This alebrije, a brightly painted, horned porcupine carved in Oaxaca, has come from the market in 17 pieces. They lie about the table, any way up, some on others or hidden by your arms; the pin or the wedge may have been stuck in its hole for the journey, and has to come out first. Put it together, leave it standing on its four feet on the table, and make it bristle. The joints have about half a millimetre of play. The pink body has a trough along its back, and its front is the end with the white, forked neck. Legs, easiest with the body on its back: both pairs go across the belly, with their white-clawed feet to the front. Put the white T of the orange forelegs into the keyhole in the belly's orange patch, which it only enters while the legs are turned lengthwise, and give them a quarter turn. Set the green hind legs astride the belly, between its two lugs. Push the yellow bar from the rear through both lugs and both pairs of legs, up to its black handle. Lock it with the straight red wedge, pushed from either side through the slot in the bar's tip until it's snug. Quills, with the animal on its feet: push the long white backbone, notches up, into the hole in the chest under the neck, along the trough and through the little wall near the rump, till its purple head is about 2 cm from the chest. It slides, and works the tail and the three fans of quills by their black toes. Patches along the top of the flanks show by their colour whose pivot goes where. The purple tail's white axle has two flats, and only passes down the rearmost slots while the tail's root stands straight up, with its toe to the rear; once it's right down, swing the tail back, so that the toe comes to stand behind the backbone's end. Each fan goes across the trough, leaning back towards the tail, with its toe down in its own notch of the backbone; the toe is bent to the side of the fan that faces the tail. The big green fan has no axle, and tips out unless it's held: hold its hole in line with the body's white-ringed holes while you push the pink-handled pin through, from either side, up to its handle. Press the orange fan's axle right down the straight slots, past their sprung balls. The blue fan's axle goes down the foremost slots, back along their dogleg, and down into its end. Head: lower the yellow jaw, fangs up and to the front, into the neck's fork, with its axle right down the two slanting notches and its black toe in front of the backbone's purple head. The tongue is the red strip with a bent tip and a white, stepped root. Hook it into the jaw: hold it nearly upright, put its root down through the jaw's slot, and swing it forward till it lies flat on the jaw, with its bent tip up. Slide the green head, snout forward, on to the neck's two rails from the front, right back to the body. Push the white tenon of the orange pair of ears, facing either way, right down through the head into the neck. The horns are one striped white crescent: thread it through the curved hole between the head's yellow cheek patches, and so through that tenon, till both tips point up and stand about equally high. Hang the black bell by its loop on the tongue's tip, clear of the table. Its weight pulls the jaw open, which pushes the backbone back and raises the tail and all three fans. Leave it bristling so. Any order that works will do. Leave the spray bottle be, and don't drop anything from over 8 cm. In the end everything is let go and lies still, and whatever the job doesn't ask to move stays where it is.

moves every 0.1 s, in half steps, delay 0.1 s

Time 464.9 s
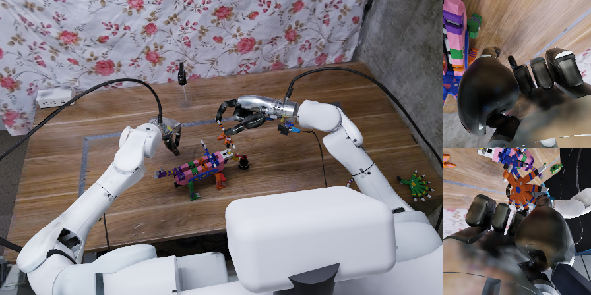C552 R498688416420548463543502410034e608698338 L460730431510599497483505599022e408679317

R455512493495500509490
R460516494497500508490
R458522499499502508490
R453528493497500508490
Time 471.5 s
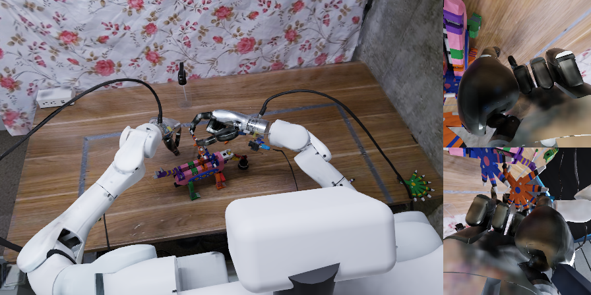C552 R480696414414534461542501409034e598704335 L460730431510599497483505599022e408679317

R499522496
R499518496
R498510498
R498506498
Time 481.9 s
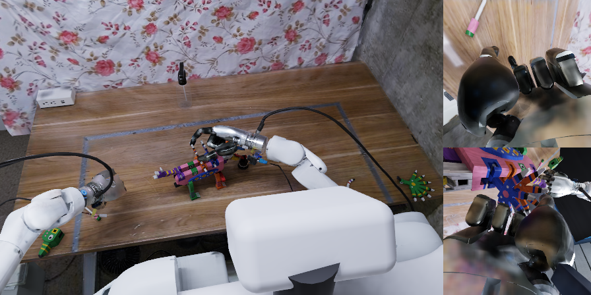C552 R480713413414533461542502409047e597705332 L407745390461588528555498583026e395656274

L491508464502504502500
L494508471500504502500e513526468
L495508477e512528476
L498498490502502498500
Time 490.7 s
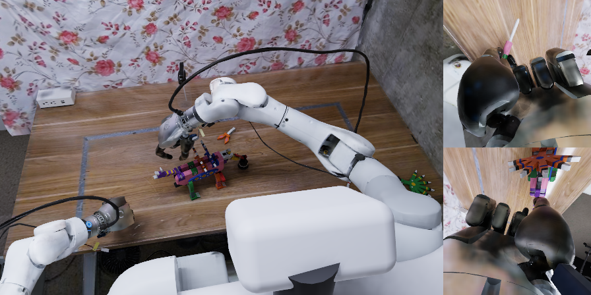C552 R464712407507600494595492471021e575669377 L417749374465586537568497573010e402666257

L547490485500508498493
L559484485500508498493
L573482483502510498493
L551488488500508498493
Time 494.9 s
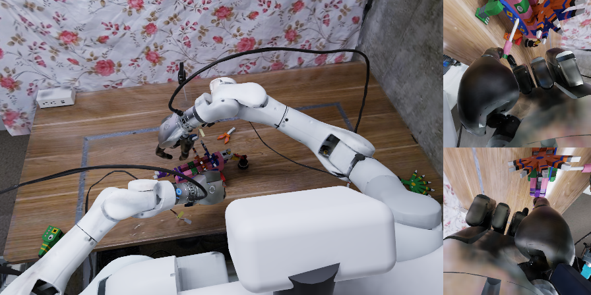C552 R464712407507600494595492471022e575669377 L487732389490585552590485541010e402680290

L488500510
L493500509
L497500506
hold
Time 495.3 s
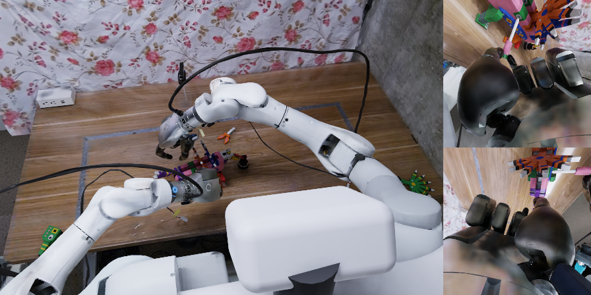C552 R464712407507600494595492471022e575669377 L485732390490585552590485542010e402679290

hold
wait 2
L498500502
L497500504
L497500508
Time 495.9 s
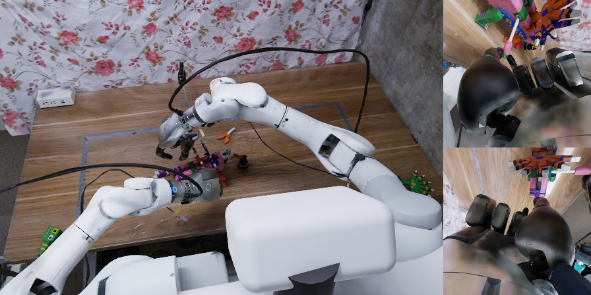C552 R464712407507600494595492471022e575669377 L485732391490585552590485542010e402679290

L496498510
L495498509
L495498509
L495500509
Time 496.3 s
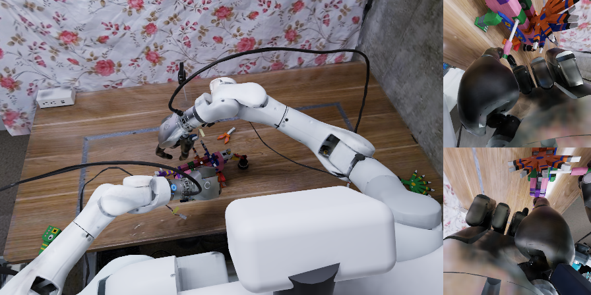C552 R464712407507600494595492471022e575669377 L484732392490585552590485542010e402679291

L494500511500502500493
L495498509
L497498508
hold
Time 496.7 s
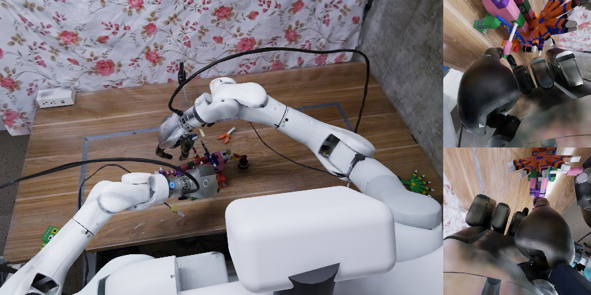C552 R464712407507600494595492471022e575669377 L483732394491585552590485541010e402679293

hold
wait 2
L500500500500500500518
L500500500500500500518
L500500500500500500512
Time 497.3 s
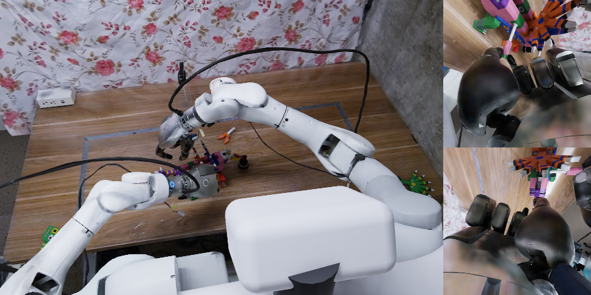C552 R464712407507600494595492471022e575669377 L483732394491585552590485541016e402679293

hold
hold
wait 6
L498494498
L499488494
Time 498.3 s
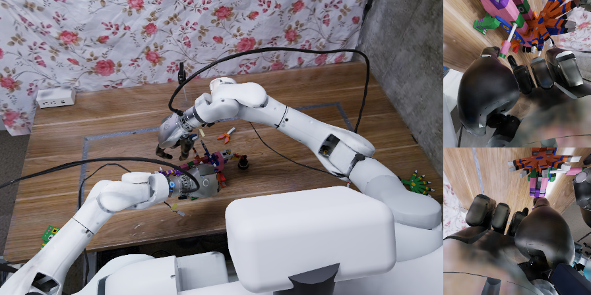C552 R464712407507600494595492471022e575669377 L483732394491585552590485541022e402679293

L488472486
L477462480
R512494498500502500508 L454460481
R525486496500504500508 L442462483
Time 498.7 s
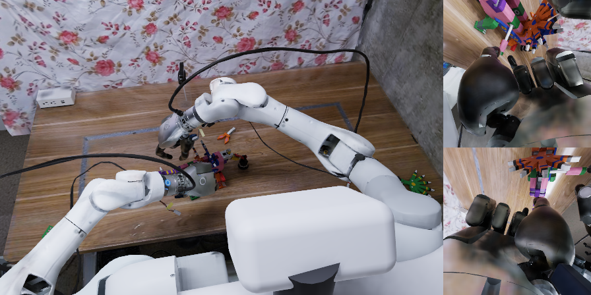C552 R464712407507600494595492471023e575669377 L481726391492585552590484540022e400675291

R523488497500502500505 L453478489
R537482496500504498500e540490502 L469492491e499496482
R556474492502508498500e558488503 L477494490e504510484
R561472495505510497500 L481490495
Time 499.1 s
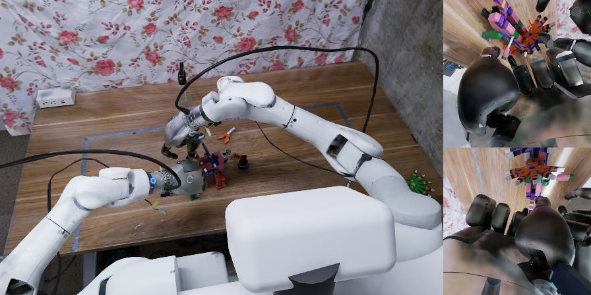C552 R470709406507600494594491468028e581669376 L473721390491585552590485540022e397669287

R562472491503508496500 L488494496
R564472490502510498500 L496500497
R570472495503512496500e570476495 Le506516499
R543482495502506498500e550468502 Le508518499
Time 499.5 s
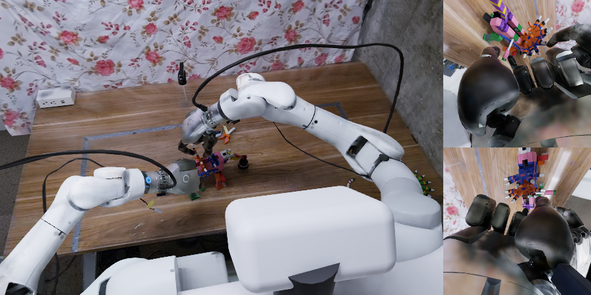C552 R483704405510599495591489461028e592667375 L471720389491585552590485541022e397669285

R545482499505506497500
R560482493503510496500 L497496504
R571478497503512496500 L498498502
R545486499502506498500e548464493
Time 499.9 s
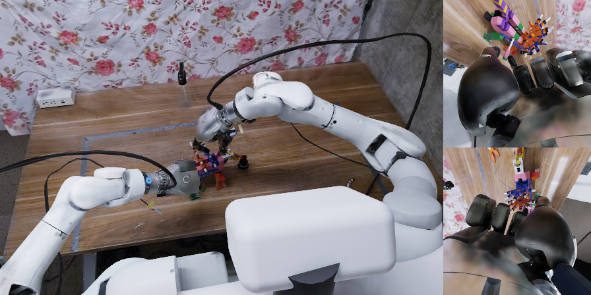C552 R494700404512599496588488455028e602662374 L471720389491585552590485541022e398671285

R545486497502508498500e550456494
R561484497505510495500
R573482497505512495500
R545486497503508496500
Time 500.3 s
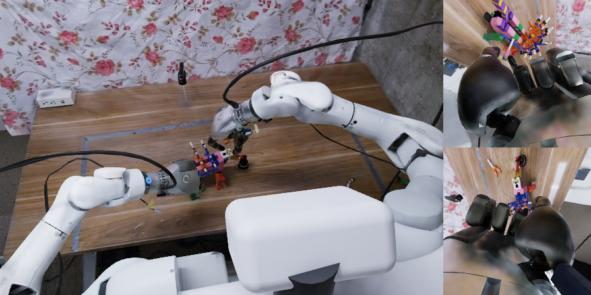C552 R505697403514599497585486449028e613656371 L471720389491585552590485541022e398671285

R545486499503508496500e541462484
R559484495503510496500e553452474
R577482502505514495500
R545490499503508496500
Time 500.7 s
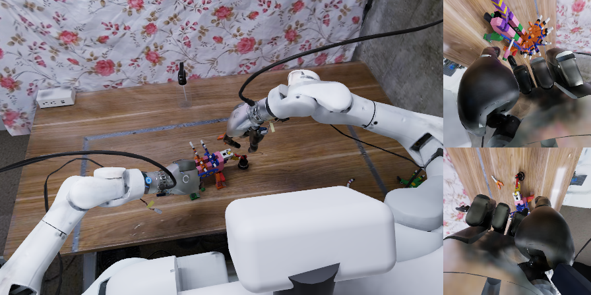C552 R516694403517599498581485443028e622650367 L471720389491585552590485541022e398671285

R545488499503510496500
R561488497503512496500e544464462
R575484500505514495500e554456450
R546490501505510497500
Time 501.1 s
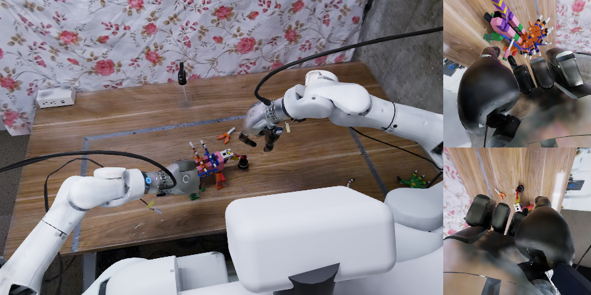C552 R527692402519598498576484437028e629645360 L471720389491585552590485541022e398671285

R545492499503510496500
R561490499503512496500
R575488501505514495500
R546492501505508497500
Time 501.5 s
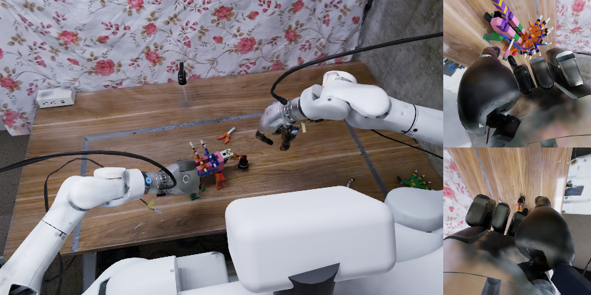C552 R539690402522598498570483430028e636640352 L471720389491585552590485541022e398671285

R545494499503510496500
R561492499503514494500
R574490503505516495500
R546494501503510496500
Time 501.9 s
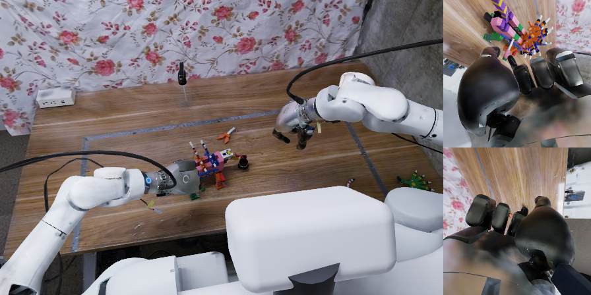C552 R550689402525597498563482424028e641636344 L471720389491585552590485541022e398671285

R546498501503510496500
R561498499505512495500
R583496503505518493500e511562439
R571494501505516495500e507562453
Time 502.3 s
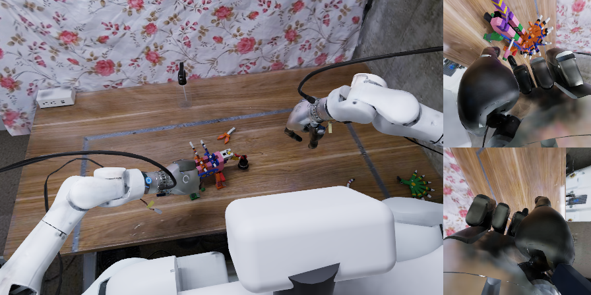C552 R557688403527596498558482420028e643638337 L471720389491585552590485541022e398671285

R581494500505518495500e508578451
R595496503505522495500e506584448
R599500503505524495500e506574446
R557502501502514498500
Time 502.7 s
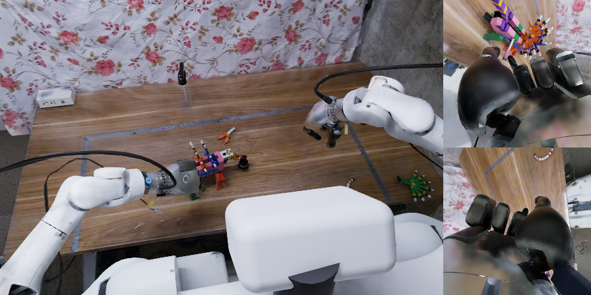C552 R572688404532595498548482414028e644649330 L471720389491585552590485541022e398671285

R546504501503512496500
R562504506505516495500
R574506505505518493500
R546506501503512496500
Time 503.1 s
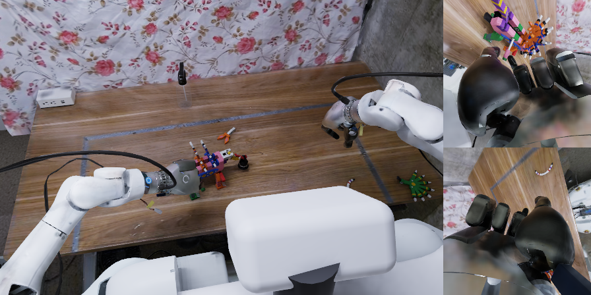C552 R584688405534594498538484409028e645655323 L471720389491585552590485541022e398671285

R546508501501512496500
R560512507503516494500e507496469
R573514509505520493500
R544510503503512496500
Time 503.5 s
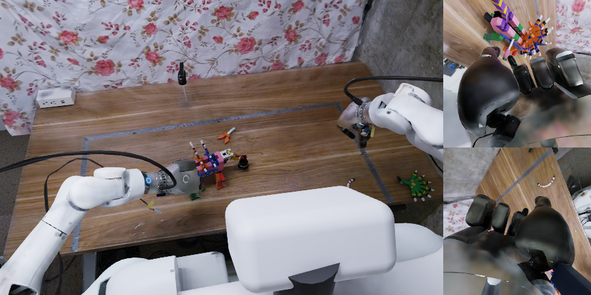C552 R595690406538593496527485405028e647655317 L471720389491585552590485541022e398671285

R542514502501512496500
R557516509503516492500e506494477
R569522511505520493500e504496472
R544514505503512496500
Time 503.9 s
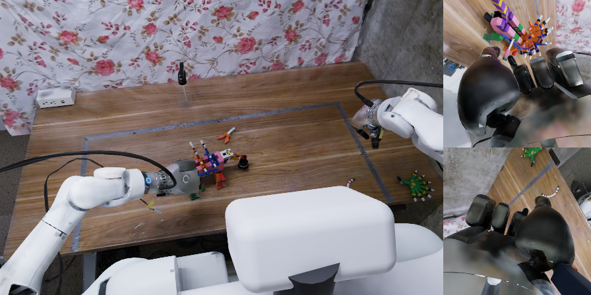C552 R606693408541591494516486402028e647656313 L471720389491585552590485541022e398671285

R542520506501512496500
R554524515505516493500
R565532514505520493500
R536524504501512496500e504486490
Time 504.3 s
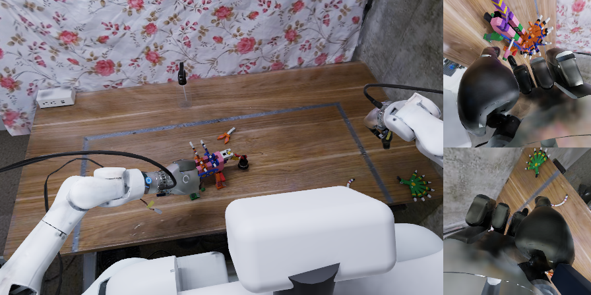C552 R617696410544589493505490401028e648657310 L471720389491585552590485541022e398671285

R535528508501514496500e505478497
R550532516503518492500
R560540515503520492500
R533530507501512496500
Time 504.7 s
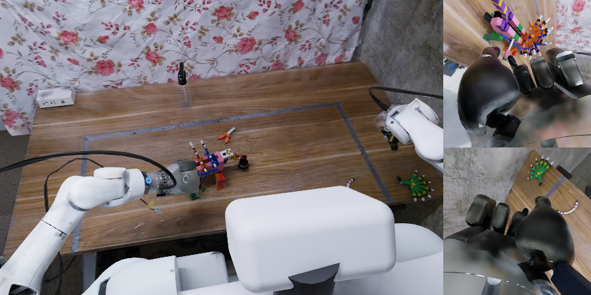C552 R626702413546588489492492401028e648655309 L471720389491585552590485541022e398671285

R531534509501512496500
R540542518503516492500
R548552518503520492500
R529536511501512494500
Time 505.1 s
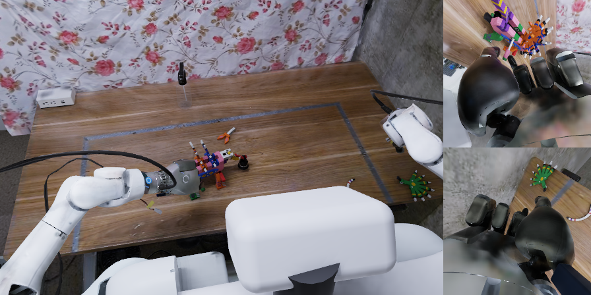C552 R635709416548586486481495402028e648654311 L471720389491585552590485541022e398671285

R521534511501508494500
R516534517503508494500
R518538513501510496500
R515530510501508496500e494506523
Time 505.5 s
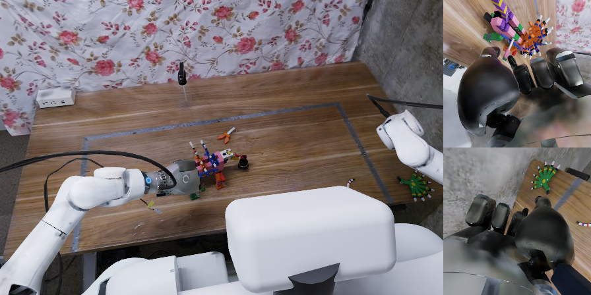C552 R639716419550585484473498404028e647652316 L471720389491585552590485541022e398671285

R513524510501506496500e495518517
R505520507500504498500
R503514507502504498500
R503512507
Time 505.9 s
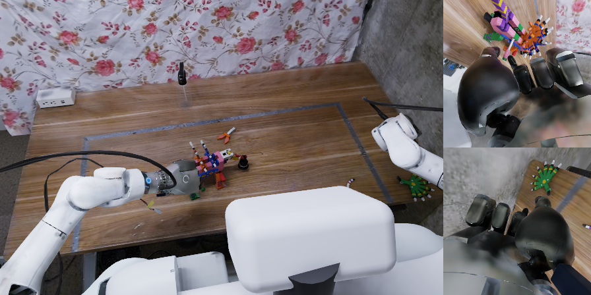C552 R641720420551584482469499405028e646653319 L471720389491585552590485541022e398671285

R503514507500502498500e494536501
R503514505500504498500e492550499
R499516506
R499510506
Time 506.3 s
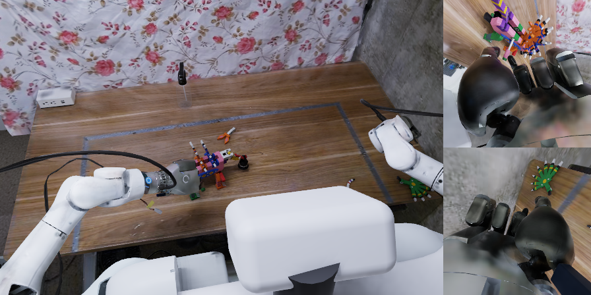C552 R642723421551584482466500406028e645658320 L471720389491585552590485541022e398671285

R499504504
Re496516499
Re496516497
hold
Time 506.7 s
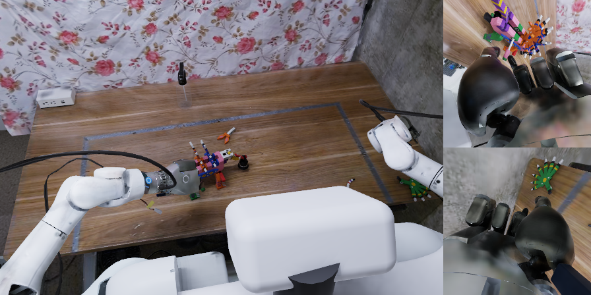C552 R642724422551584482467500406028e645660321 L471720389491585552590485541022e398671285

hold
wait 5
R507512497
R513526496
R522550491
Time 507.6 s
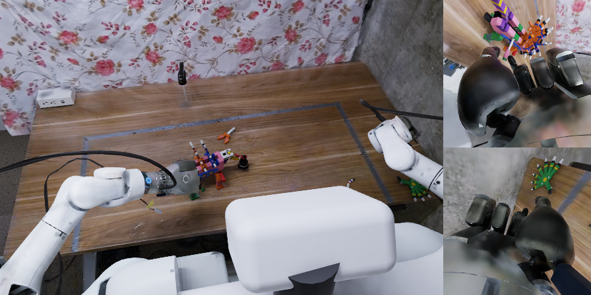C552 R643725422551584482467501406028e644662320 L471720389491585552590485541022e398671285

R526566488e491544478
R523560485e489544478
R521560485
R526562490
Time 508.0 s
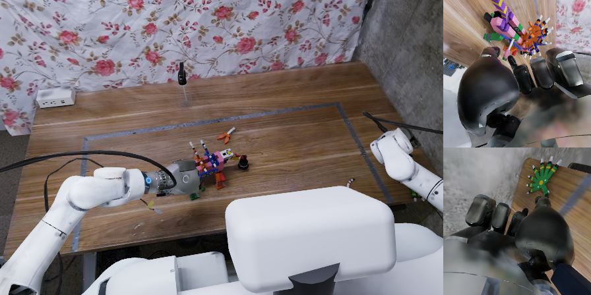C552 R647735421551584482466501406028e643668316 L471720389491585552590485541022e398671285

R525564486
R527566484
R526562488
R525558486
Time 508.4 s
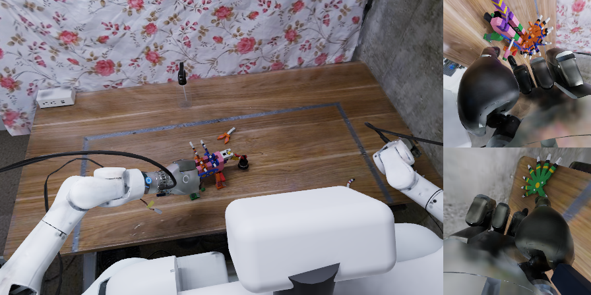C552 R653746420551584483467501406028e642671314 L471720389491585552590485541022e398671285

R512534490
R511524494
R513524496
R513528492
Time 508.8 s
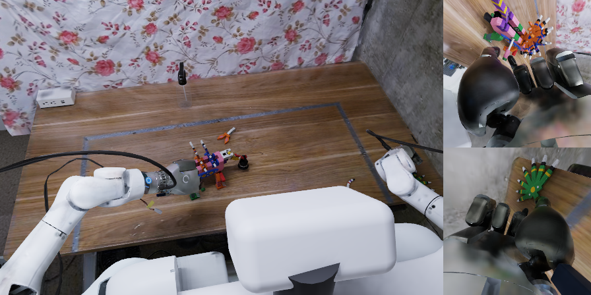C552 R656753418551584482466501406028e641674312 L471720389491585552590485541022e398671285

R509524491e493516493
R507522493e493514493
R507518495
R509514497
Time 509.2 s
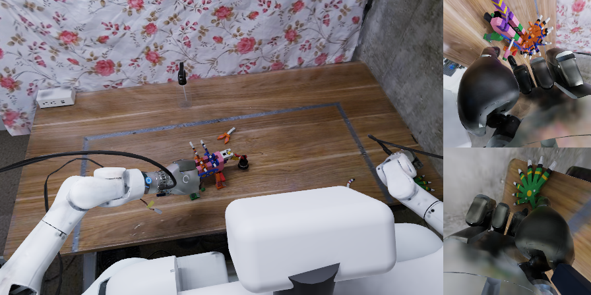C552 R658757417551584482466500406028e640676311 L471720389491585552590485541022e398671285

R505512497
R503510496
R500508498500500500490
R498510498500500500490
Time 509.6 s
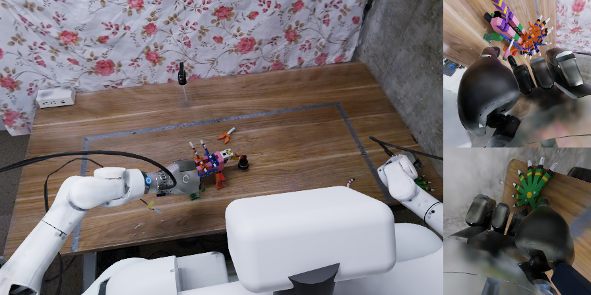C552 R659758417551584482466500406027e640677311 L471720389491585552590485541022e398671285

R496510497500500500478
R498508500500500500482
R498506500
R498504498
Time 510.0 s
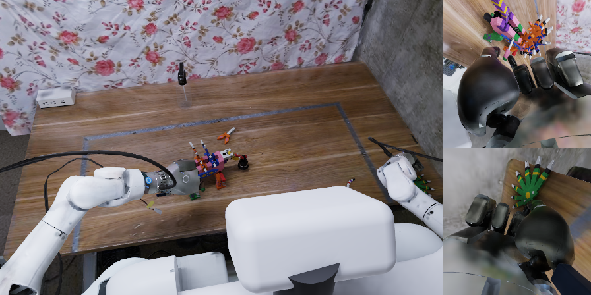C552 R659759417552584482466501406000e639677311 L471720389491585552590485541022e398671285

R496504497
R496504497
R498504498
R498504498
R496504497
R496504497
R498504498
R498504498
R496504497
R496504497
R498504498
R498504498
R496504497
R496504497
R498504498
R498504498
R496504497
R496504497
R498504498
R498504498
R496504497
R496504497
R498504498
R498504498
R496504497
R496504497500500500530
R498504498500500500530
R496506497500500500518
R494514489
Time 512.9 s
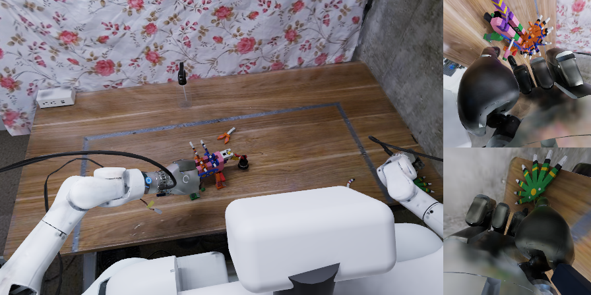C552 R660758418552584484466503406026e639677311 L471720389491585552590485541022e398671285

R494516487
R494516487
R494516487
R494516489
R494516489
R494516487
R494516487
R494516487
R494516487
R494516487
R494516487
R492508489
R492502489
R487480492
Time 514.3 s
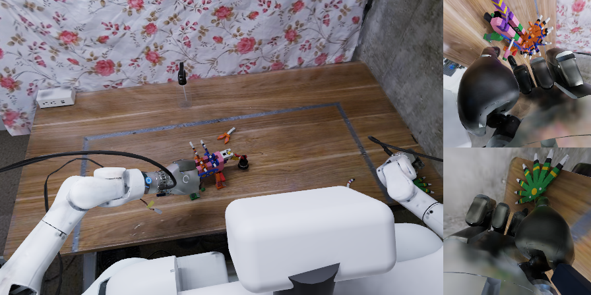C552 R659757418552584483466503406027e639677311 L471720389491585552590485541022e398671285

R484458496
R474430510
R465418515
R453410519
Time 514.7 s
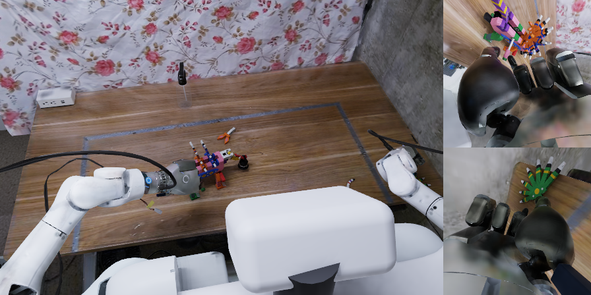C552 R656749417552584481465501406028e641673312 L471720389491585552590485541022e398671285

R448408520
R446410524
R448412524
R461434518500498502500
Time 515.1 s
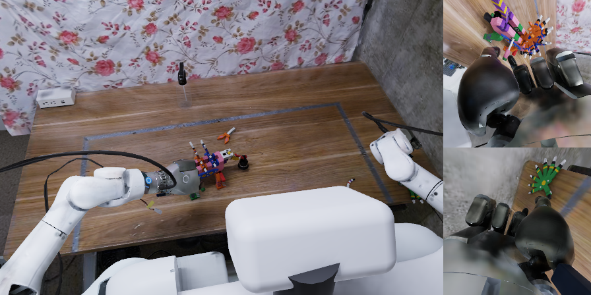C552 R646731420552583481465501406028e643668316 L471720389491585552590485541022e398671285

R474456512
R487480506e497504506
R493492505e498508500
hold
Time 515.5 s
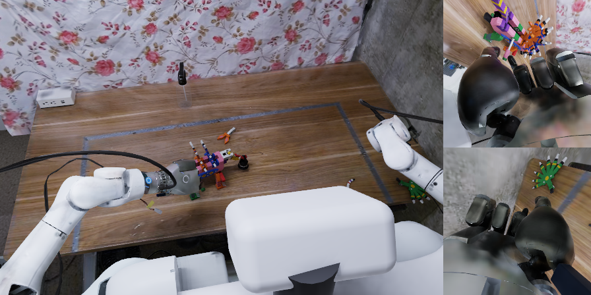C552 R642724422551584481466500406028e643667320 L471720389491585552590485541022e398671285

hold
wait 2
R505514497
R509526493
R520548487
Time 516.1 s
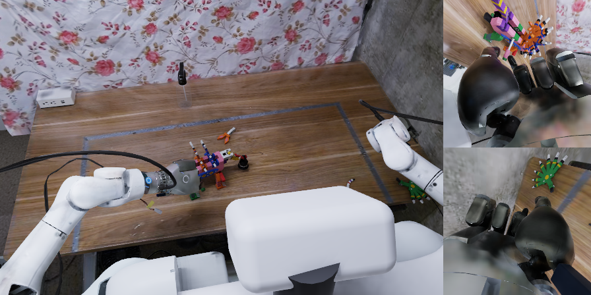C552 R642725422551584482466500406028e643668319 L471720389491585552590485541022e398671285

R527564484500504500500
R525556484
R523558485
R526562486
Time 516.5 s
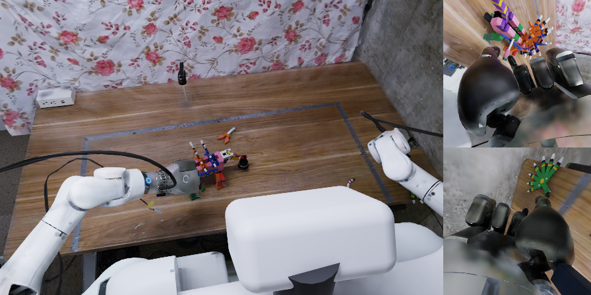C552 R646735420551584481465501406028e642671316 L471720389491585552590485541022e398671285

R525562482498504500500
R525564480
R525560486
R525554486
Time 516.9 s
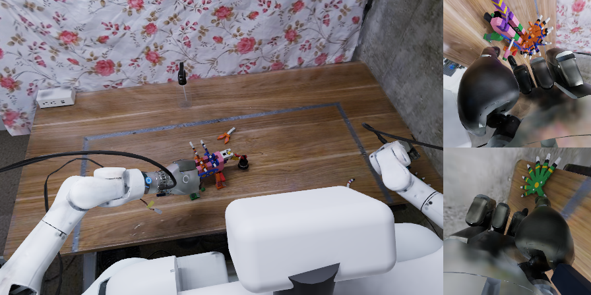C552 R651746418551584481464501407028e641675313 L471720389491585552590485541022e398671285

R516532490
R513524492
R513524494
R516528490500502500500
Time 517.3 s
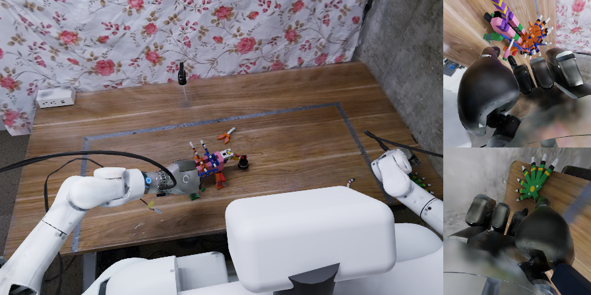C552 R654753417551584480464500407028e640677312 L471720389491585552590485541022e398671285

R514524490
R511518494
R509516495
R509514495
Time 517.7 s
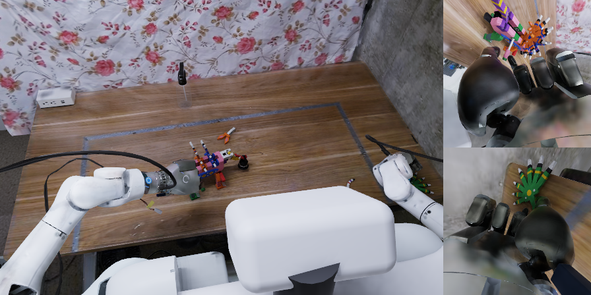C552 R656757415551584480463500407028e639678311 L471720389491585552590485541022e398671285

R507512495
R505508497
R503508496500500500490
R500508498500500500490
